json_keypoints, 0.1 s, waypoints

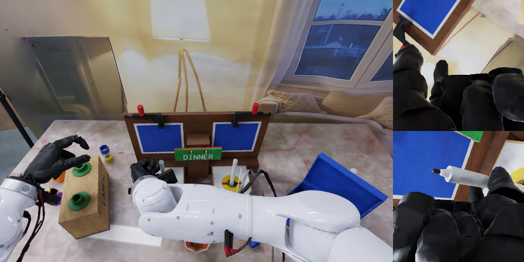R 480 121 140, 53 -45 -72, -64 -77 2, 10, tips -9 -139 176, -8 -161 176, -18 -134 104, -4 -136 98, 14 -135 95. L 452 306 272, 41 -91 2, 91 41 0, 24, tips 11 137 194, 11 171 182, 1 131 108, 14 131 99, 30 132 94. Camera 84 -9 723, 71 2 -70, 3 -100 0
{"right": {"points": [416.6, 175.1, 226.4, 489.2, 132.1, 139.8, 470.2, 109.3, 140.2], "thumb": [-8.6, -138.5, 175.6], "index": [-7.7, -161.0, 176.4], "middle": [-17.9, -134.0, 104.1], "ring": [-4.0, -136.0, 97.9], "little": [13.6, -134.6, 95.2]}, "left": {"points": [402.9, 415.0, 270.5, 472.4, 314.8, 272.4, 432.2, 296.6, 272.3], "thumb": [10.8, 137.3, 193.5], "index": [11.1, 171.2, 182.0], "middle": [0.8, 130.6, 108.2], "ring": [13.9, 130.9, 98.7], "little": [30.2, 131.5, 93.9]}}

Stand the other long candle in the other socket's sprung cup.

{"right": {"points": [415.9, 175.0, 223.3, 485.4, 128.6, 136.7, 472.6, 113.2, 137.0], "thumb": [-8.8, -138.4, 175.7], "index": [-7.9, -161.5, 176.7]}, "left": {"points": [402.6, 414.8, 270.1, 472.8, 314.9, 272.0, 431.7, 296.2, 271.9], "thumb": [11.0, 137.2, 193.5]}}
